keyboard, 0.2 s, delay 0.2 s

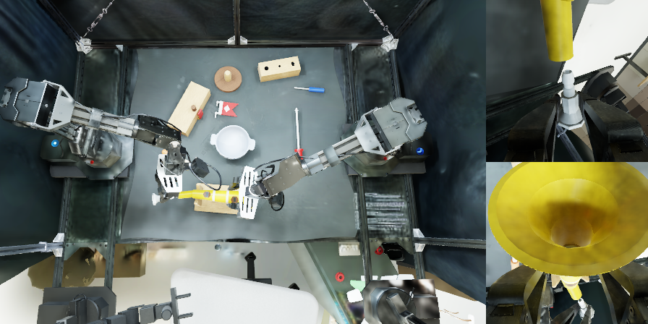R -31 955 93, -50 87 -7, -9 -13 -99, 40. L -237 913 87, -27 75 -61, 33 -52 -79, 16. Camera 1058, 1 98 21, 100 -1 0

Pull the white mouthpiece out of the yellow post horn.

R> w1 x40 L> x16
